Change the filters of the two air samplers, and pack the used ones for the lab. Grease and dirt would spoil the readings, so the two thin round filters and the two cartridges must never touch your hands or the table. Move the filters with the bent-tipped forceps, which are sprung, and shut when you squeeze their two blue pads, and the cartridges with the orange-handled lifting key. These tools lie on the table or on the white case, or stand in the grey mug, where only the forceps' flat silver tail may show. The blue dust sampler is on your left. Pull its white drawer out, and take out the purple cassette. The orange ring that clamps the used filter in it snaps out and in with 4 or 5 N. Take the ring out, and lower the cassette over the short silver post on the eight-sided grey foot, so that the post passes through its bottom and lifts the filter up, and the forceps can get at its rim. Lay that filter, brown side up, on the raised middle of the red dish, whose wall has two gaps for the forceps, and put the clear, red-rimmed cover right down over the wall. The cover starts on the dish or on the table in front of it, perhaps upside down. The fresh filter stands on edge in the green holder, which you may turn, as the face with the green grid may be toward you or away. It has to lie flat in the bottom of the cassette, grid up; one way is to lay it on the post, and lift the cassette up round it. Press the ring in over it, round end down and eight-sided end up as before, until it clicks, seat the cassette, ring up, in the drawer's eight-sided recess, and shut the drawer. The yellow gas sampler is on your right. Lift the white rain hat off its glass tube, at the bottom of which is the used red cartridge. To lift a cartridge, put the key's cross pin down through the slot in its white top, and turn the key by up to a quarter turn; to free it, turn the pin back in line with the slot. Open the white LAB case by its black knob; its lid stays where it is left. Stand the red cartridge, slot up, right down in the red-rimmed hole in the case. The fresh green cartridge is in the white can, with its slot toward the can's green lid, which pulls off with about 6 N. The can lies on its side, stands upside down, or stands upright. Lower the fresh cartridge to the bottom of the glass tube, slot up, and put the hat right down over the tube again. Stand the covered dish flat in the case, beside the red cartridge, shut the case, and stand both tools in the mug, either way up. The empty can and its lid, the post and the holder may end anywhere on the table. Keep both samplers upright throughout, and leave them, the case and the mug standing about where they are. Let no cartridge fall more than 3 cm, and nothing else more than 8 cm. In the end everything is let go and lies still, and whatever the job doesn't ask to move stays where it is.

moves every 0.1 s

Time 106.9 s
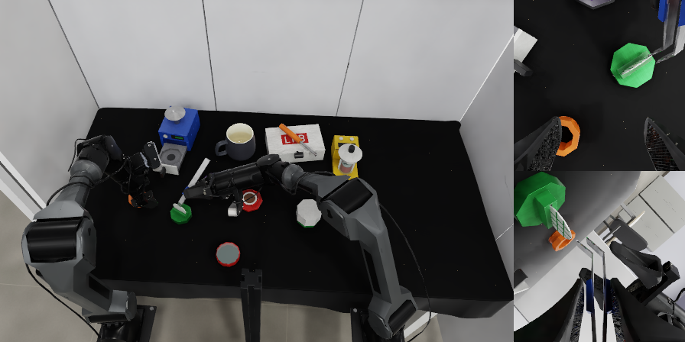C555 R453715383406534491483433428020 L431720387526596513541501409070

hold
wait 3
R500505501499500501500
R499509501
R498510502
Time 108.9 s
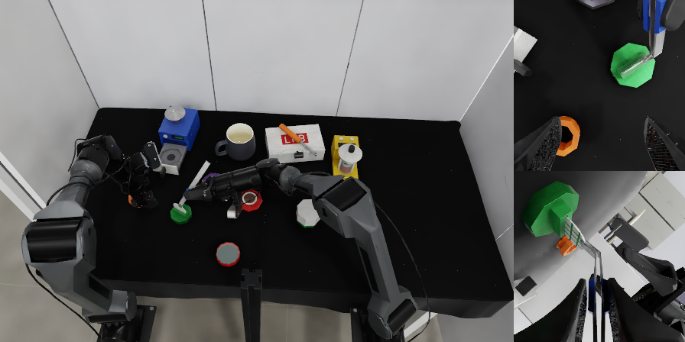C555 R452720385406533491483432429016 L431720387526596513541501409070

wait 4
R500495500
R500489499
R500484499
R501480500
R500476500
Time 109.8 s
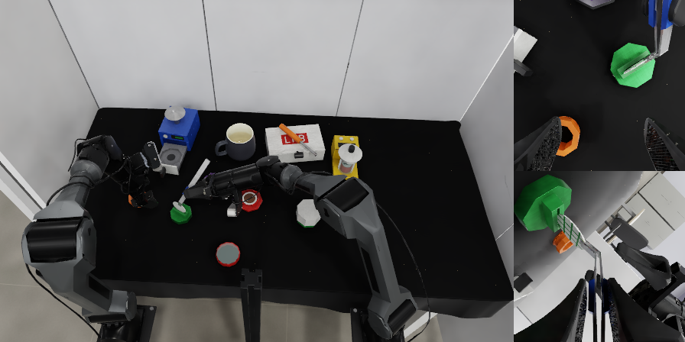C555 R453717384406533491483431429016 L431720387526596513541501409070

R500475501
R500481501
R500488501
R500493500
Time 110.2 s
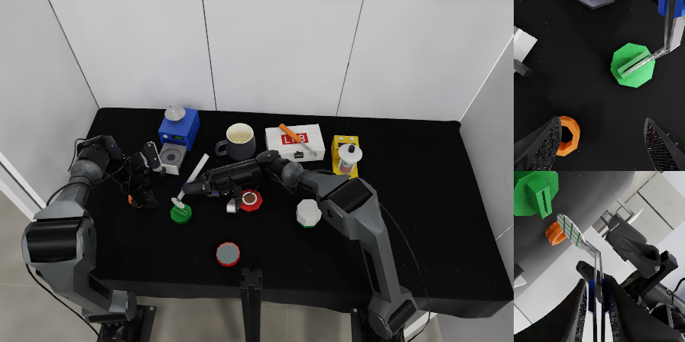C555 R453712384406533491483431429016 L431720387526596513541501409070

R500495500
R500495501
R500497501
hold
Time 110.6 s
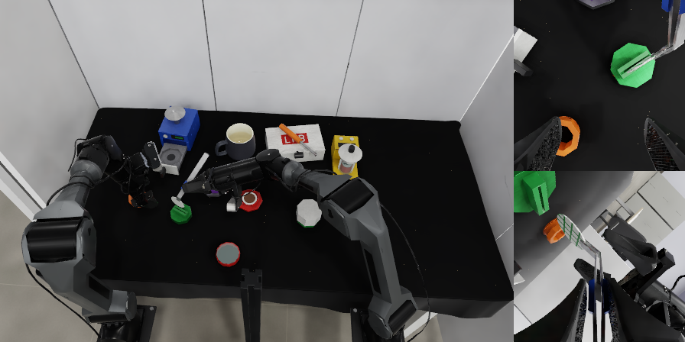C555 R453711384406533491483432429016 L431720387526596513541501409070

hold
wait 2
R502500502507503497500
R503499503514505495500
R505499503520506493500
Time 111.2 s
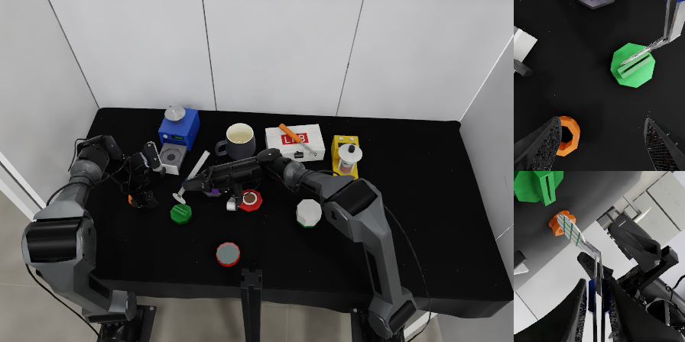C555 R453710386406535496479436426016 L431720387526596513541501409070

R505501503522505492500
R505503503522504491500
R506504503522504491500
R506505503522504490500
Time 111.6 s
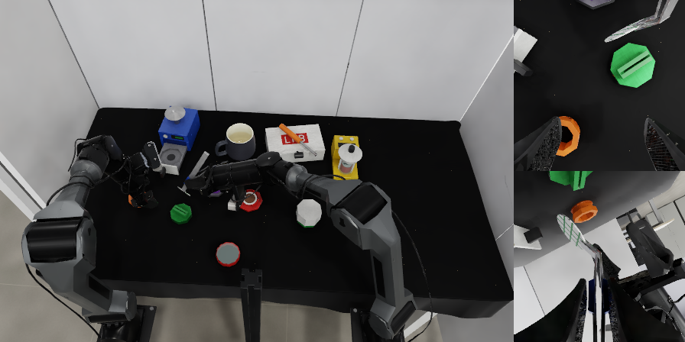C555 R455708387411544512469461413016 L431720387526596513541501409070

R506506503522504490500
R506507503522503489500
R507507503521503488500
R507508504521502488500
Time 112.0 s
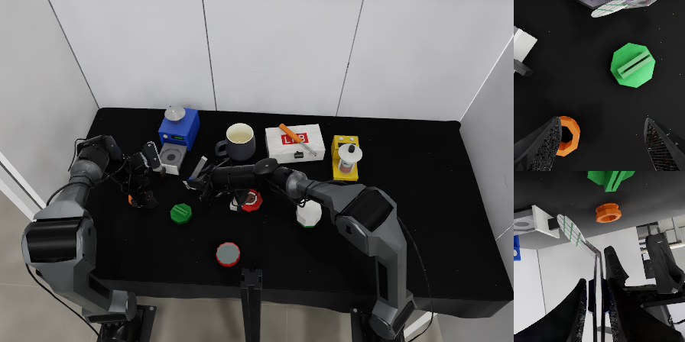C555 R457709389417549527462486408016 L431720387526596513541501409070

R507508504521502487500
R507510503521501486500
R508511503521501485500
R508513504521501484500
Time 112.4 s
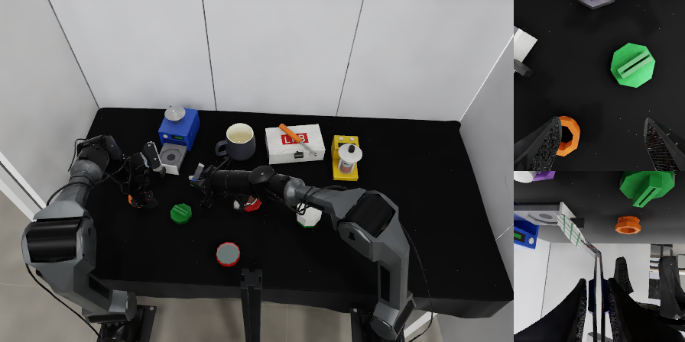C555 R459710390424553538460508409016 L431720387526596513541501409070

R508513504520501484500
R508514504520501483500
R508514504520501483500
R508515504519500482500
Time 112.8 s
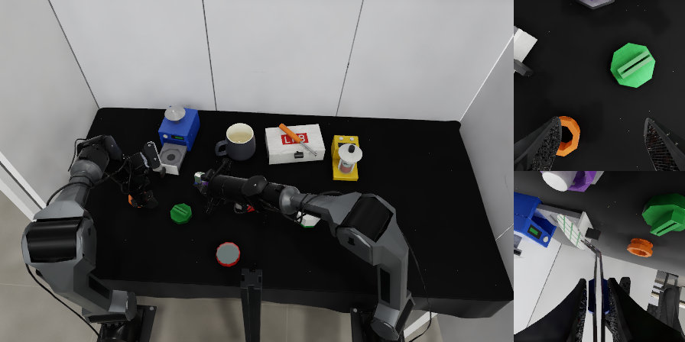C555 R461713391434555551463536414016 L431720387526596513541501409070

R508516504519500481500
R509519504518499480500
R509523504517500479500
R509525504515500479500
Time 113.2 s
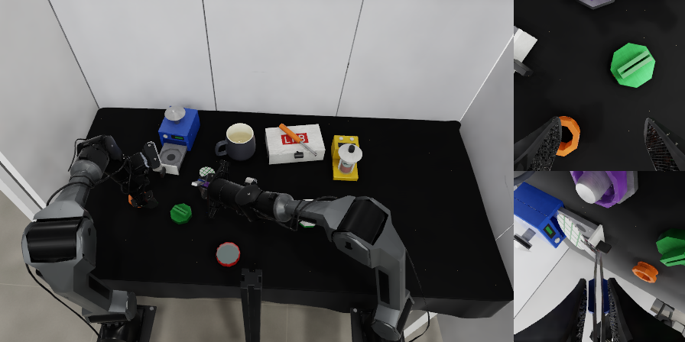C555 R463715392444555562472558423016 L431720387526596513541501409070

R508523503514500481500
R507520503511500484500
R505518502507500489500
R504518501504499492500
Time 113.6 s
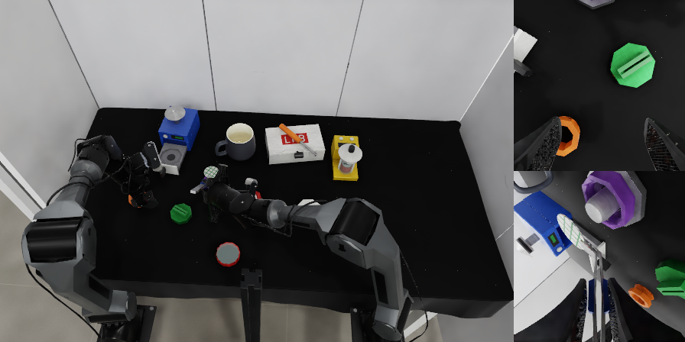C555 R464719393452556568479568429016 L431720387526596513541501409070

R503518500502499495500
R503518500501499496500
R503516500501500496500
R503513500501500496500
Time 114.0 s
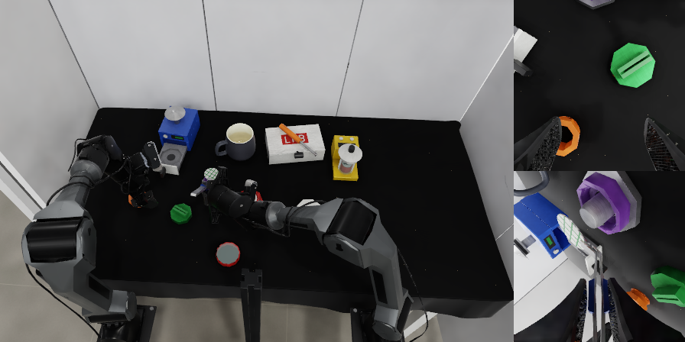C555 R464721393452556568480569430016 L431720387526596513541501409070

R503511500501500496500
R502510500501499496500
R502510499501499496500
R502510499501499496500
